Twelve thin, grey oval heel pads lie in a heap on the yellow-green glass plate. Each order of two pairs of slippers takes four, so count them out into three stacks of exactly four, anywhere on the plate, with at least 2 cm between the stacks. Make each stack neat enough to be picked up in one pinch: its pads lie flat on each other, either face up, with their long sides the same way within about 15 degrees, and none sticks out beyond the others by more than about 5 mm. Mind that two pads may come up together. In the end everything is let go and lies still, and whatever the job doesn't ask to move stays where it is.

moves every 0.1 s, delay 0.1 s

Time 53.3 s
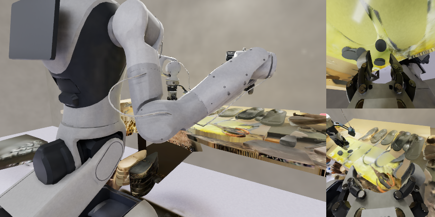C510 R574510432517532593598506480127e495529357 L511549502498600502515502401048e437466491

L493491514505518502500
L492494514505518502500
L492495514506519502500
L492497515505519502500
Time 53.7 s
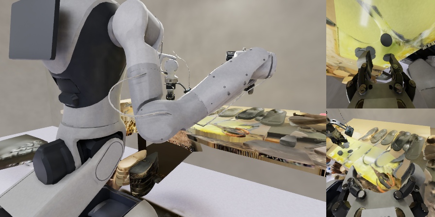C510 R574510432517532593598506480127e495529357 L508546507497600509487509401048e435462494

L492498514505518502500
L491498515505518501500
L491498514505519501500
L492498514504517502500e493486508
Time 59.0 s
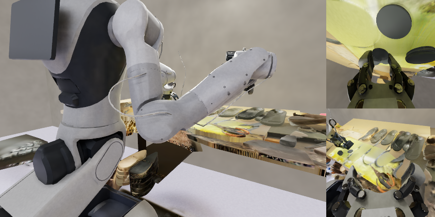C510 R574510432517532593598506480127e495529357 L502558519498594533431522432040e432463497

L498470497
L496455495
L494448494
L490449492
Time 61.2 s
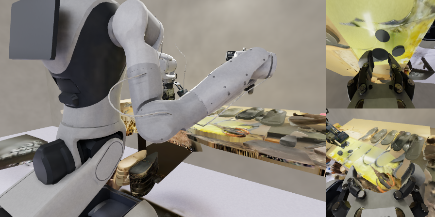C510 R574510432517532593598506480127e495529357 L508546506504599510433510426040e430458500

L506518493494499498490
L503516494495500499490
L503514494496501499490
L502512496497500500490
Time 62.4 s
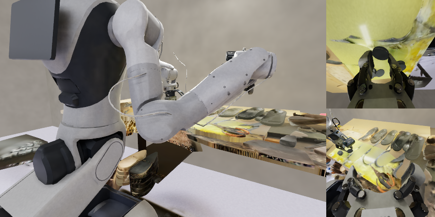C510 R574510432517532593598506480127e495529357 L512558502508600496434502425040e433467495

L500501498
L500501498e498504501
L500501497
L500501496
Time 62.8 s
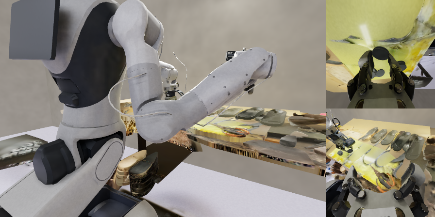C510 R574510432517532593598506480127e495529357 L512559501508600496434502425040e433468495

hold
hold
hold
hold
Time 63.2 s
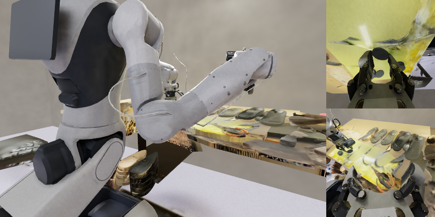C510 R574510432517532593598506480127e495529357 L512559501508600496434502425040e433469495

hold
hold
L500500500501500500514
L500500500501500500509
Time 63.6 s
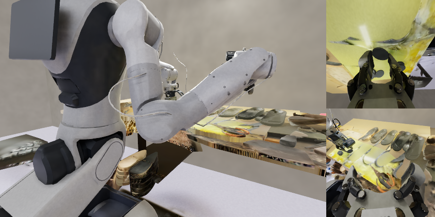C510 R574510432517532593598506480127e495529357 L512559501508600496434502425041e433469495

L500500500500500500505
hold
hold
hold
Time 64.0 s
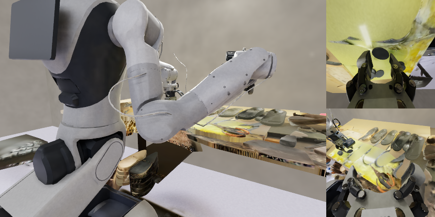C510 R574510432517532593598506480127e495529357 L512559501508600496434502425048e433468496

L500480501500503499500
L499461503501507499500
L495462516502510498500
L490475525502512498500
L489486525501509499500
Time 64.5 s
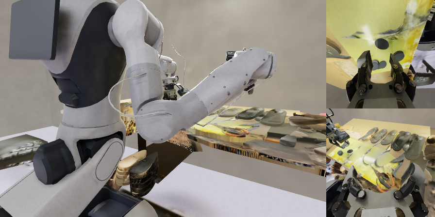C510 R574510432517532593598506480127e495529357 L509546507509600497424505435048e428461501

L490491525501509500500
L488494526501510499500
L488495528501508499500
L493497516500504500500
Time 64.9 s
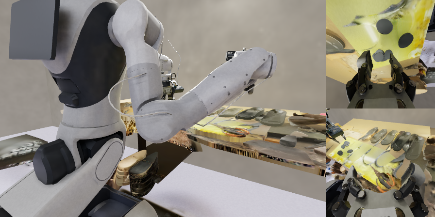C510 R574510432517532593598506480127e495529357 L505544515511599493417506445048e425457505

L491497522505504502500
L492498516502505500500
L491497517503505501500
L493498513502504501500
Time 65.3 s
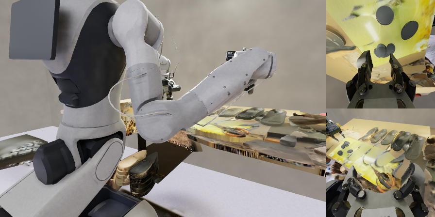C510 R574510432517532593598506480127e495529357 L503542522511599496413507450048e426448503

L495499511502503501500
L496499509501502500500
L497499507501502500500
L497499506500502500500
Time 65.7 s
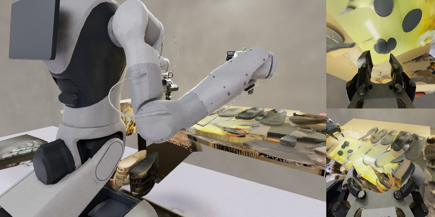C510 R574510432517532593598506480127e495529357 L501542525510599497412508454048e427446502

L497499507
L497498507501502500500
L498499504
hold
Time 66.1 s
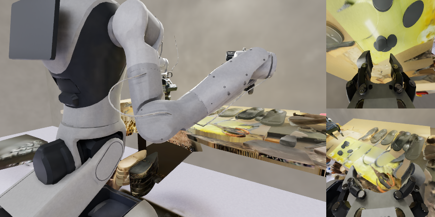C510 R574510432517532593598506480127e495529357 L500542527510599497410508456048e427445502

Le503497497
Le503497496
hold
hold
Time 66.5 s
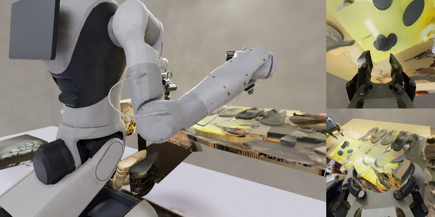C510 R574510432517532593598506480127e495529357 L500542528510599497411508456048e428444502

hold
L502511499503494500500
L503520499505489499500
L499520498504492501500
L498516499502495501500
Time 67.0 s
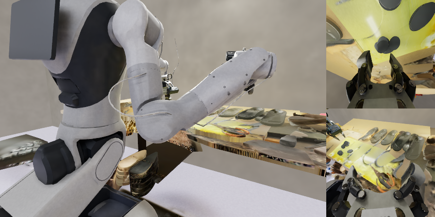C510 R574510432517532593598506480127e495529357 L501546528512599502415511448048e429445501

L500514501502496500500
L500513501502496500500
L500511500501497500500
L500509500501498500500
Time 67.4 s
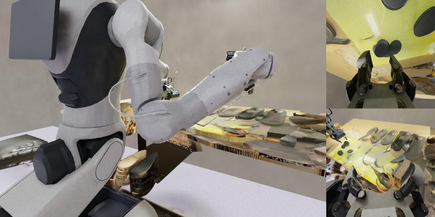C510 R574510432517532593598506480127e495529357 L501551528511599506419512443048e430448500

L500507501501497500500
L500507501
L500506501501498500500
L499506501
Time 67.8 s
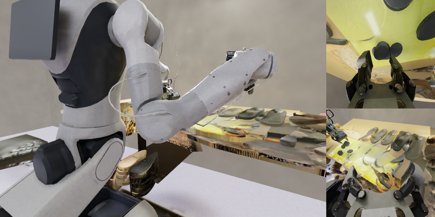C510 R574510432517532593598506480127e495529357 L501554528511599507421513441048e431450500

L499506500
L499504500
hold
hold
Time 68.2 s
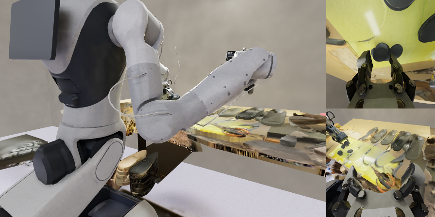C510 R574510432517532593598506480127e495529357 L501556528511599508421513440048e431451499

hold
L501502502
L501504502
L499503501
hold
